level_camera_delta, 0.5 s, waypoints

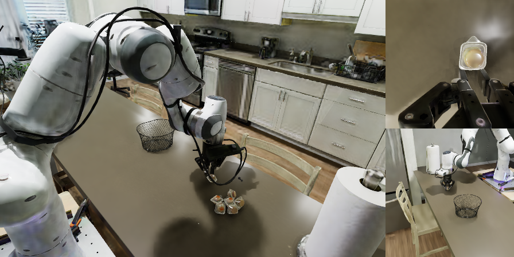R 97 641 781, 0 100 -1, -93 0 -37, 22. Camera 663, 2 48 88, 100 -4 0

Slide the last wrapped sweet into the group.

R531498414501497501500
